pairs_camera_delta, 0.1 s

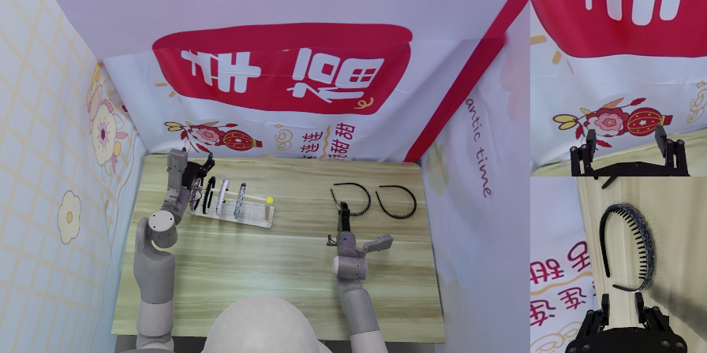R 257 111 1286, 9 -56 82, -6 82 57, 30. L -193 -60 1089, 19 -74 64, 98 19 -7, 71. Camera 1258, 0 -42 -91

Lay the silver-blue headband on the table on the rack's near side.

R: position x=+0 y=+0 z=+0 grip=+1
